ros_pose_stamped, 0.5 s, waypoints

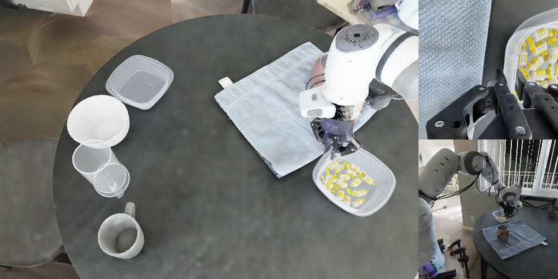R 686 121 53, 1 27 -96, 5 96 27, 17. Camera 1140 153 763, -30 -35 -89, -74 67 -1
pose: {position: {x: 0.6861, y: 0.1215, z: 0.0533}, orientation: {x: 0.026, y: 0.991, z: 0.134, w: 0.004}}
gripper: {position: 0.0170}

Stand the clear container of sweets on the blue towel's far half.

pose: {position: {x: 0.6847, y: 0.1210, z: 0.0866}, orientation: {x: 0.019, y: 0.991, z: 0.132, w: 0.006}}
gripper: {position: 0.0000}
